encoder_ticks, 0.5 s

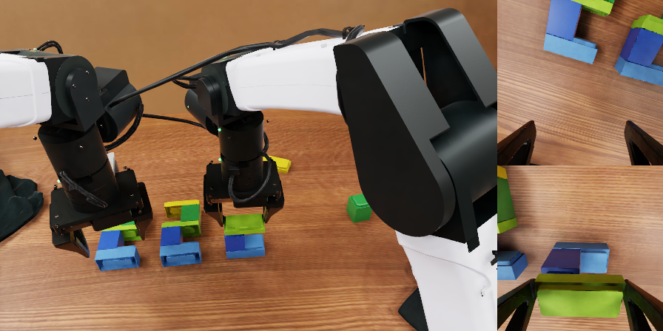R joints 31 119 95 -63 0 30, 348 -39 75, 2 2 -100, 1 -100 -2, 61. L joints -21 98 76 -67 -1 -39, 288 140 115, 0 0 -100, 31 -95 0, 72. Camera -56 -36 543, 75 -3 -66, -6 -100 -3
2401,3406,3125,1328,2046,2394,61,1811,3168,2909,1282,2042,1607,72

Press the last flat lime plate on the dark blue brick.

2399,3429,3130,1324,2044,2391,51,1811,3168,2909,1282,2042,1607,73
